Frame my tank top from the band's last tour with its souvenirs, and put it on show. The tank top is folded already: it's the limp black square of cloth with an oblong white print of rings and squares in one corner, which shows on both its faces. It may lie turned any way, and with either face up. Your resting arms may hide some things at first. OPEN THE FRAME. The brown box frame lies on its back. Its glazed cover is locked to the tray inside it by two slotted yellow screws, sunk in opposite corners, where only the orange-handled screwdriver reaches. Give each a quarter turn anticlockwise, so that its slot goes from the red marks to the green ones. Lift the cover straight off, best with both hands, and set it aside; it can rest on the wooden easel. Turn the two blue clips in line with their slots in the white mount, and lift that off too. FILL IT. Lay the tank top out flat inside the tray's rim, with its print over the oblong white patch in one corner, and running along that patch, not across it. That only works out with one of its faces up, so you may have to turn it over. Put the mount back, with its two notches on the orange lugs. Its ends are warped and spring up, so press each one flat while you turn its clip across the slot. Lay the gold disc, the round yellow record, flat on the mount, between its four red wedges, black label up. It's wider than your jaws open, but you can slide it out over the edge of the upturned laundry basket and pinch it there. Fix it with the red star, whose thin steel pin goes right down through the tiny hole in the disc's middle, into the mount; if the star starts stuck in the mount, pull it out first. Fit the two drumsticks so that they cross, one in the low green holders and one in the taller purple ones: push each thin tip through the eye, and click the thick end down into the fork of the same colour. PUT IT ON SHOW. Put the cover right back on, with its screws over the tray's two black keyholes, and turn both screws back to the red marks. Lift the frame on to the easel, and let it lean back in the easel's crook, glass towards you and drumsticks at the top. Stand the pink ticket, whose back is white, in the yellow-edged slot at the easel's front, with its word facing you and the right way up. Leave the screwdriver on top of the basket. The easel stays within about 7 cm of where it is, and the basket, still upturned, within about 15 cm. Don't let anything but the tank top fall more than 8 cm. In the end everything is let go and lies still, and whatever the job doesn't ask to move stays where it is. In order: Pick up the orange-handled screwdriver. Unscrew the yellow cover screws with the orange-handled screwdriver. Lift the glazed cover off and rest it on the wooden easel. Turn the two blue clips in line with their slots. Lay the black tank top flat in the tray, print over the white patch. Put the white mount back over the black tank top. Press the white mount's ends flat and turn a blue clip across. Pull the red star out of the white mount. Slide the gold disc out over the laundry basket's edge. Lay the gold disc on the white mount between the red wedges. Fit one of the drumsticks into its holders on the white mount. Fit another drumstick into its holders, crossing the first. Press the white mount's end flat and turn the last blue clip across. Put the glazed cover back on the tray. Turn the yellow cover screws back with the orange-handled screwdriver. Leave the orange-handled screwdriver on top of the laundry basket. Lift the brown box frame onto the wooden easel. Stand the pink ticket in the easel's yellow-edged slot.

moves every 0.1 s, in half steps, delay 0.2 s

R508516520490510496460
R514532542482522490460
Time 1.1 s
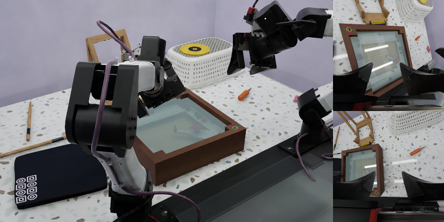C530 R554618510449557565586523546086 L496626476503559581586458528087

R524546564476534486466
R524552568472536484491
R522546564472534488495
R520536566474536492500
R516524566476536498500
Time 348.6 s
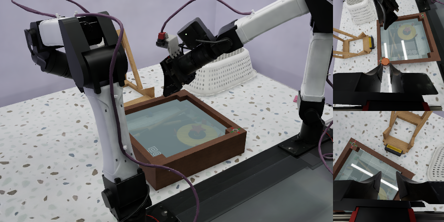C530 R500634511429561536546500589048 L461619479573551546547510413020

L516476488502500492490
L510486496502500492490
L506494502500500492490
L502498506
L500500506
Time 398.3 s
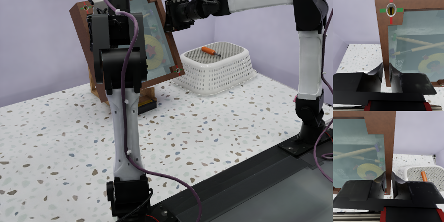C530 R499602562442533575579499561018 L445601519442532575580502561018

R466444528526498526490 L472448520524496516490
R468440524526498524490 L476446518524496514490
R470438520526498524490 L478442514524496514490
R472436520526498524490 L478440514524496514490
R472436520526498524490 L478440514524496514490
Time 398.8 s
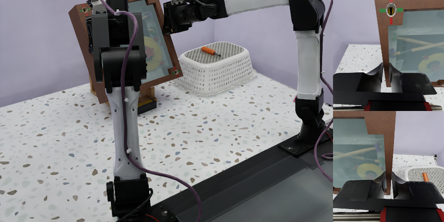C530 R498603563442533575579499561018 L444603520442532575579502561018

R472436520526498524490 L480440514524496514490
R474436520524498524490 L480442514524496514490
R476440516522498522490 L484448512522496512490
R480444514520498520490 L488454510518498510490
R484450512518500518490 L490460508516498506490
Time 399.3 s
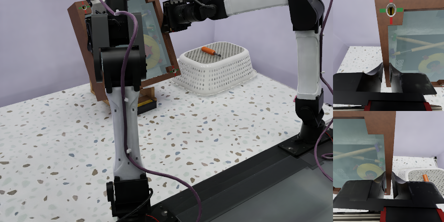C530 R497601564441528576579500562018 L443600521441527576579503561018

R486458508514500514490 L494468506512498504490
R490466506510500512490 L496474502510498502490
R492472504508500510490 L498482502508498500490
R492480502504500508490 L500488500
R494486502502500506490 L500492500
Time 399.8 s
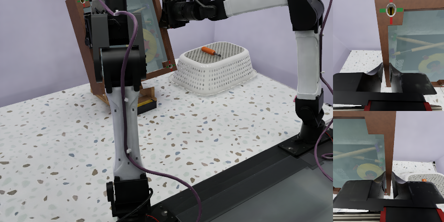C530 R495597565439521577578499562018 L441597522439521577579503562018

R496492500 L502496498
R496492500
R498494500
R498494500
R498494498
R498494500
R498494500
R498494500
R498494500
R498494500
R498494500 L502496500
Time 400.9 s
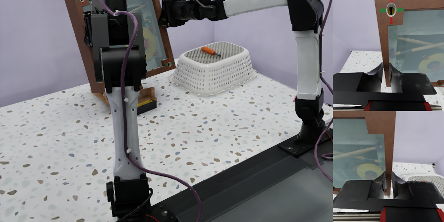C530 R495596566439519577578499563018 L441596522439520576578502562018

R498494500 L502496500
R498492500 L502494500
R498492498 L502494500
R498492500 L502494500
R490512508 L494512512
R480532518498500506490 L488532524
R474550526498500504490 L482550532500502500490
R478562530496500500490 L482564538498504500490
